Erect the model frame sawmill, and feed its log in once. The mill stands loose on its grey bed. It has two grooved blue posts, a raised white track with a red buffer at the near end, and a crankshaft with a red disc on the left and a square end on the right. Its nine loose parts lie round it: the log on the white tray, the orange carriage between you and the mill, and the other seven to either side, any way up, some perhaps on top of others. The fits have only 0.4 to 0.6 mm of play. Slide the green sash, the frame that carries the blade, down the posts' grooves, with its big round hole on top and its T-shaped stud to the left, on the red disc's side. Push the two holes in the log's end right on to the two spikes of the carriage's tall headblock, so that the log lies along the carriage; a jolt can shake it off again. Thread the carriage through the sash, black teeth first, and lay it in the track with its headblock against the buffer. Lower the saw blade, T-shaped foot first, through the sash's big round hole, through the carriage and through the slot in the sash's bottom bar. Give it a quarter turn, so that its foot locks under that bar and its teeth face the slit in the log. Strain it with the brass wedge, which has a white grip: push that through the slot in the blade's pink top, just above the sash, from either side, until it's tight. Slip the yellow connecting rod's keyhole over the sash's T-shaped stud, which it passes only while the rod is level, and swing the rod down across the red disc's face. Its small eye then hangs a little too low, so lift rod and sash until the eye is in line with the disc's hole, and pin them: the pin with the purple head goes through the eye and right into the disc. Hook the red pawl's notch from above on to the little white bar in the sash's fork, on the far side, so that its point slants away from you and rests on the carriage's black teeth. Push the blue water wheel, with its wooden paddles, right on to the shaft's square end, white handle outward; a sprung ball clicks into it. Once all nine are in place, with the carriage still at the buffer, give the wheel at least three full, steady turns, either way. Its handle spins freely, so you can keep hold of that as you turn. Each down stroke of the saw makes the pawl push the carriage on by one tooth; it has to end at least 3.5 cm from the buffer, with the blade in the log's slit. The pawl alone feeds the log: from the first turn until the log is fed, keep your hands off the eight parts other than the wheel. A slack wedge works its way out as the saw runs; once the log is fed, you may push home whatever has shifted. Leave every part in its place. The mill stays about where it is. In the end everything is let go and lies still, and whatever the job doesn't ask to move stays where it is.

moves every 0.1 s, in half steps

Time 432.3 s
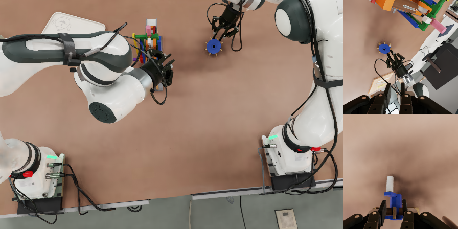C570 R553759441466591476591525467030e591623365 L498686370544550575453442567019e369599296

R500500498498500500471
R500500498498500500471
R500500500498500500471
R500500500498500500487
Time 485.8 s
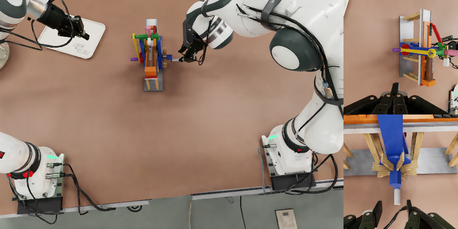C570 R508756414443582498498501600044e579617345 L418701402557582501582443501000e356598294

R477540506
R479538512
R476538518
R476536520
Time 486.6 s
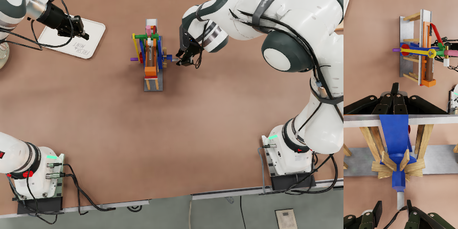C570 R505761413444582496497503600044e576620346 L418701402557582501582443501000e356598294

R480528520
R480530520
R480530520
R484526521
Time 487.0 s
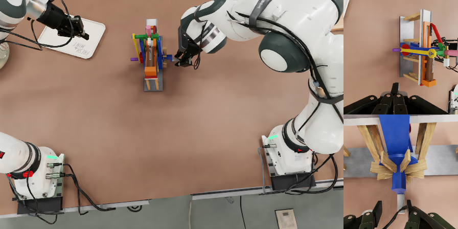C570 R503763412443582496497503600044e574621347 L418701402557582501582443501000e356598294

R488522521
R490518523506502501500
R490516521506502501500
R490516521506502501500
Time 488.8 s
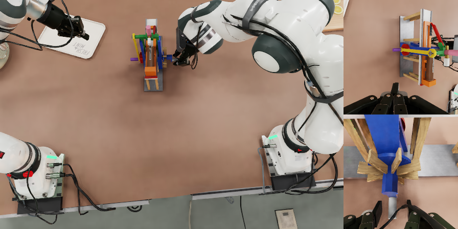C570 R501766416443582499498500600044e571624348 L418701402557582501582443501000e356598294

R504498496
R505498494
R505500494
R505500494
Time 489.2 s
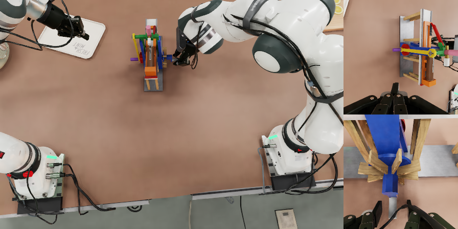C570 R501765416443582499498500600044e571624348 L418701402557582501582443501000e356598294

R502500496
hold
hold
R500500500500500500460
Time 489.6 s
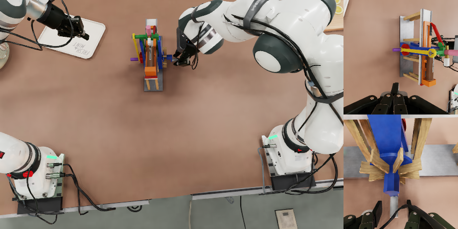C570 R502765415443582499498500600044e572624348 L418701402557582501582443501000e356598294

R500500500500500500460
R500500500500500500460
R500500500500500500473
R500500500500500500488
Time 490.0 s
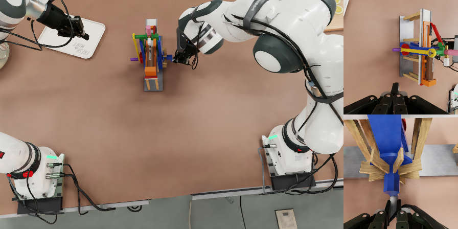C570 R502765415443582499498500600013e572624348 L418701402557582501582443501000e356598294

R500500500500500500488
R500500500500500500488
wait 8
R501500494
R499500488
R499498484
R500496480
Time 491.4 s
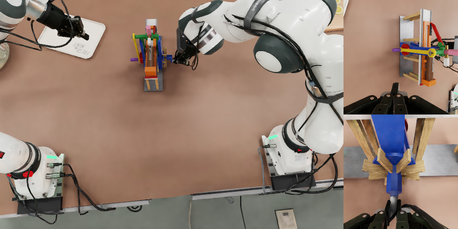C570 R502765414443582499498500600013e572623348 L418701402557582501582443501000e356598294

R500494478
R500492478
R500490478
R500486478
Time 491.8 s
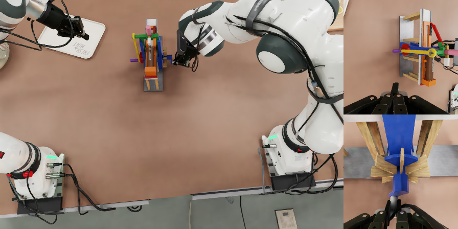C570 R502764411443582499498500600013e573622347 L418701402557582501582443501000e356598294

R500484480
R500482480
R500480482
R499478484
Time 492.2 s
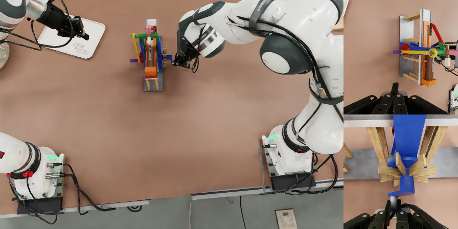C570 R502762409443582499498500600013e574620345 L418701402557582501582443501000e356598294

R499478488
R499476490
R499474492
R499474494
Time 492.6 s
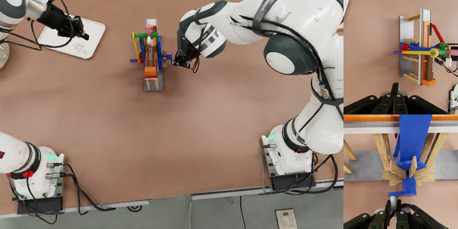C570 R502760408443582499498499600013e575619344 L418701402557582501582443501000e356598294

R498472496
R498472500
R498472502
R498472504
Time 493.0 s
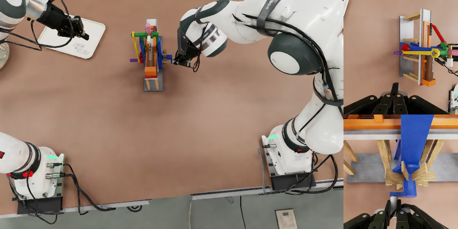C570 R502757408442582499497499600013e577617343 L418701402557582501582443501000e356598294

R497472508
R497472510
R497472514
R497474516
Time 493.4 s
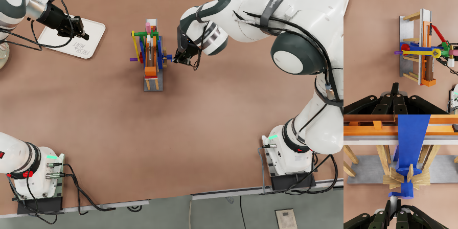C570 R502755409443582500497499600013e578616342 L418701402557582501582443501000e356598294

R498476520
R498478522
R498482524
R498484526
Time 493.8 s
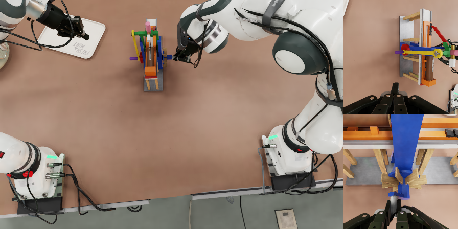C570 R502753411443582500497498600013e579615342 L418701402557582501582443501000e356598294

R498486528
R497488532
R497492534
R497494536
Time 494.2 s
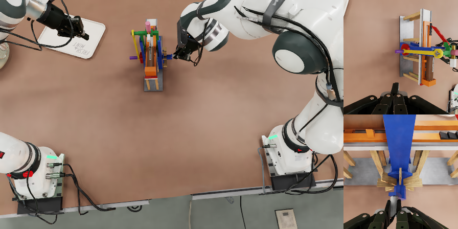C570 R502752412443582500497498600013e579615342 L418701402557582501582443501000e356598294

R497498538
R496502542
R496506544
R496510546
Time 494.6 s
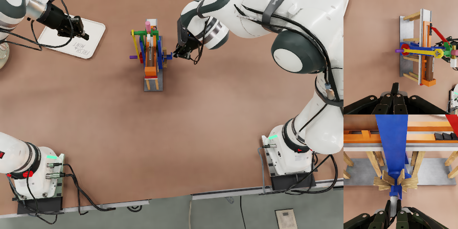C570 R502751414442582500497498600013e579616343 L418701402557582501582443501000e356598294

R496514546
R496520544
R496524542
R497528538
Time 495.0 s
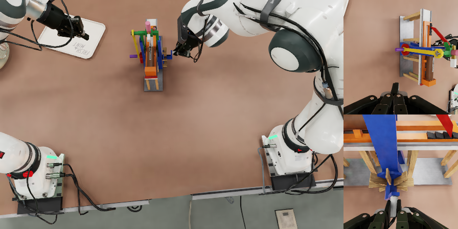C570 R502752417442581500498499600013e578617345 L418701402557582501582443501000e356598294

R497532536
R497536532
R496538528
R496542526
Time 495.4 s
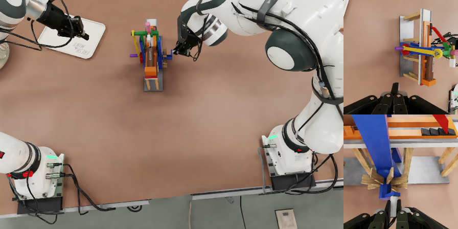C570 R502753419442582500498499600013e577618346 L418701402557582501582443501000e356598294

R496544520
R497546516
R497548510
R495548506
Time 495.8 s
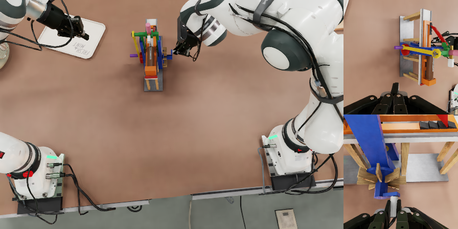C570 R502756421443582501499499600013e576620347 L418701402557582501582443501000e356598294

R496548500
R496546496
R495546491
R495544488
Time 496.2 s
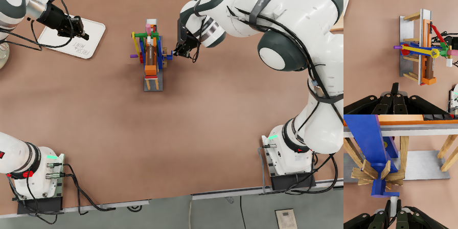C570 R502759421443582501500499600013e574622348 L418701402557582501582443501000e356598294

R496542482
R496540478
R494536475
R494530473
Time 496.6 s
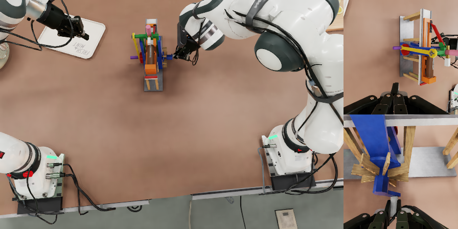C570 R502763419443582500499499600013e573623348 L418701402557582501582443501000e356598294

R494520479
R495514484
R495510488
R497508492
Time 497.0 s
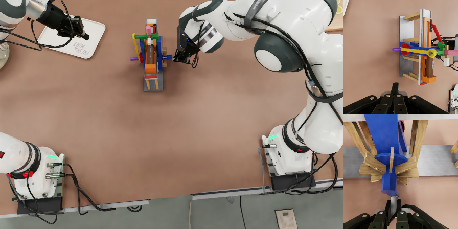C570 R502765416443582499498500600013e572623348 L418701402557582501582443501000e356598294

R497506488
R497504484
R497504486
R497504490
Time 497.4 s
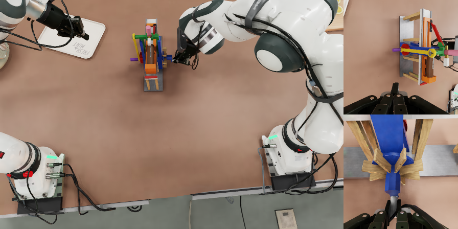C570 R502765415443582499498500600013e572623348 L418701402557582501582443501000e356598294

R497504494
R498504496
R498504496
R498504496
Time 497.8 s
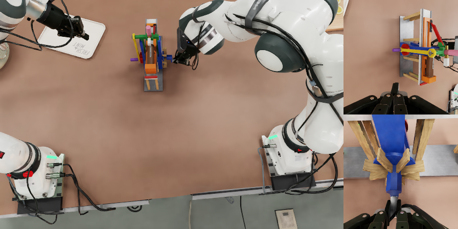C570 R502765414443582499498500600013e572623348 L418701402557582501582443501000e356598294

R498504498
R498504498
R498502498
R498502498
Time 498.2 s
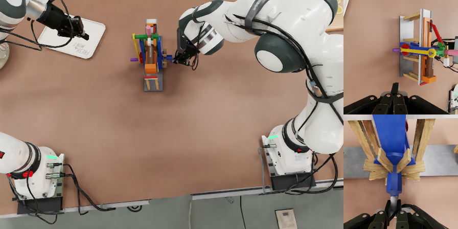C570 R502765414443582499498500600013e572623348 L418701402557582501582443501000e356598294

R498502498
hold
R499500494
R499498488
R498496482
R498494478
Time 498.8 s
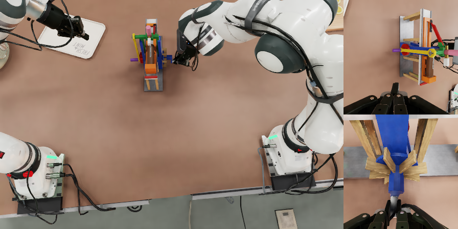C570 R502765413443582500499500600013e572623347 L418701402557582501582443501000e356598294

R498490476
R498486476
R498482476
R498480476
